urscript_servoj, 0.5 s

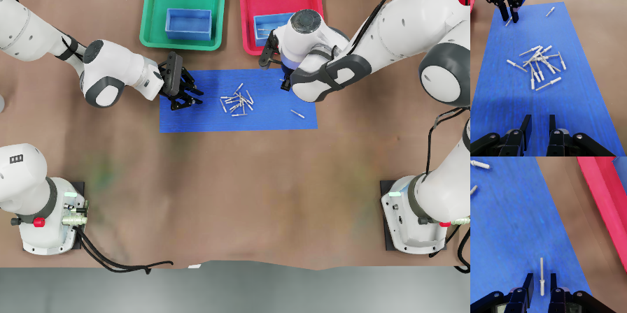R joints 26 25 15 -133 -15 156 -15, 376 -177 15, 0 0 -100, 94 -35 1, 24. L joints 19 49 -46 -145 46 194 39, 315 106 34, -7 -69 -72, -99 10 0, 24. Camera -158 -23 1257, 23 1 -97, 0 -100 -1
servoj([0.4573, 0.4298, 0.2533, -2.3296, -0.2567, 2.7313, -0.2705]) # right
rq_move(186) # right
servoj([0.3361, 0.8633, -0.7945, -2.5316, 0.8048, 3.3840, 0.6761]) # left
rq_move(185) # left

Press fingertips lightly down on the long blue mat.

servoj([0.4596, 0.4500, 0.2496, -2.3183, -0.2598, 2.7395, -0.2694]) # right
rq_move(184) # right
servoj([0.2903, 0.8867, -0.7490, -2.5104, 0.8051, 3.4094, 0.6854]) # left
rq_move(184) # left
